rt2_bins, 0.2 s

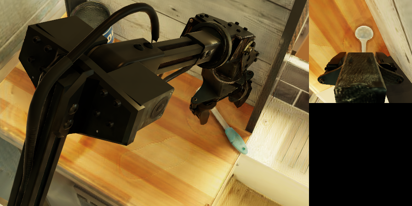R 364 -41 46, 0 1 -100, 90 -44 -1, 56. Camera 30 -159 645, 41 29 -87, 57 -82 0

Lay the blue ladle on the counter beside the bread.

0 127 128 117 127 128 129 0
